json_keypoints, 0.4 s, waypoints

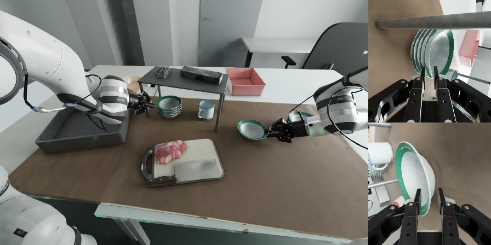R 552 -344 46, 32 73 -60, -24 -55 -80, 30. L 631 281 130, 63 -52 -58, 43 -38 82, 17. Camera -73 3 623, 75 11 -65, 12 -99 -2
{"right": {"points": [513.5, -431.5, 117.7, 557.9, -329.9, 65.5, 546.1, -357.2, 25.9]}, "left": {"points": [555.3, 344.0, 198.8, 638.6, 274.3, 144.6, 622.9, 288.3, 114.7]}}

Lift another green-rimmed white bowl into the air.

{"right": {"points": [513.5, -431.5, 117.7, 558.0, -329.8, 65.7, 546.0, -357.4, 25.7]}, "left": {"points": [555.7, 342.7, 199.1, 638.8, 272.9, 144.9, 623.3, 286.9, 115.2]}}
